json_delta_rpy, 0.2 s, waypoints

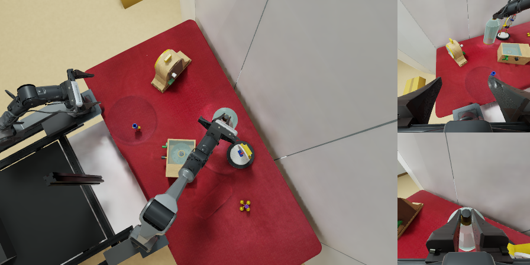R 496 -53 203, 80 43 -42, 48 -88 0, 19. L 100 272 265, 82 -12 -57, -23 -96 -13, 100. Camera 283 -223 1397, 8 14 -99, 88 -48 0

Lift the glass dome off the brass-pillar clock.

{"right": {"position": {"x": 0.1, "y": 0.0, "z": 2.2}, "rotation": {"roll": 0.0, "pitch": 0.4, "yaw": -0.2}, "grip": 0.42}, "left": {"position": {"x": 0.0, "y": -0.1, "z": 0.0}}}
